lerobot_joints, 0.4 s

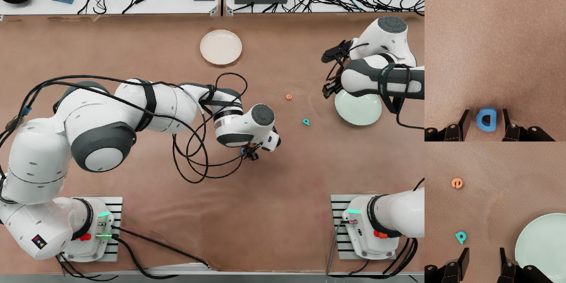R joints 13 -4 2 -144 -1 140 -9, 442 -404 154, 0 1 -100, 41 -91 0, 44. L joints -44 44 -25 -98 26 135 -13, 262 -79 13, 0 1 -100, -94 -34 0, 46. Camera -36 52 1027, 32 1 -95, -1 -100 -1
{"right_j1.pos": 13.3, "right_j2.pos": -4.2, "right_j3.pos": 1.6, "right_j4.pos": -143.6, "right_j5.pos": -0.7, "right_j6.pos": 140.3, "right_j7.pos": -8.9, "right_grip.pos": 49, "left_j1.pos": -44.0, "left_j2.pos": 44.3, "left_j3.pos": -24.7, "left_j4.pos": -98.3, "left_j5.pos": 25.7, "left_j6.pos": 135.3, "left_j7.pos": -12.6, "left_grip.pos": 52}

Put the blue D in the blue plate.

{"right_j1.pos": 13.3, "right_j2.pos": -4.2, "right_j3.pos": 1.6, "right_j4.pos": -143.6, "right_j5.pos": -0.7, "right_j6.pos": 140.3, "right_j7.pos": -8.9, "right_grip.pos": 49, "left_j1.pos": -43.7, "left_j2.pos": 43.9, "left_j3.pos": -24.8, "left_j4.pos": -98.8, "left_j5.pos": 25.6, "left_j6.pos": 135.4, "left_j7.pos": -12.4, "left_grip.pos": 52}
